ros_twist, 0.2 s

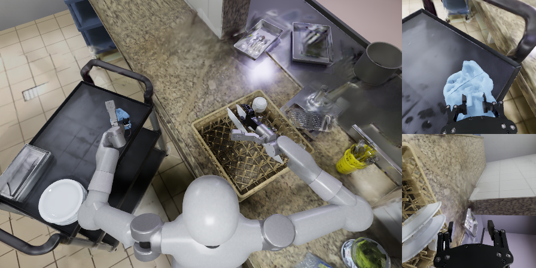R 536 -170 343, 85 42 -32, 36 -1 93, 62. L 620 467 148, 74 22 -64, 31 -95 3, 26. Camera -91 37 1308, 47 -1 -88, -2 -100 0

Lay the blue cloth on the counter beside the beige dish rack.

right_twist: {linear: {x: 0.000, y: 0.000, z: 0.000}, angular: {x: 0.00, y: 0.00, z: 0.00}}
right_gripper: {position: 0.063}
left_twist: {linear: {x: -0.027, y: -0.021, z: 0.078}, angular: {x: 0.07, y: -0.28, z: -0.65}}
left_gripper: {position: 0.000}
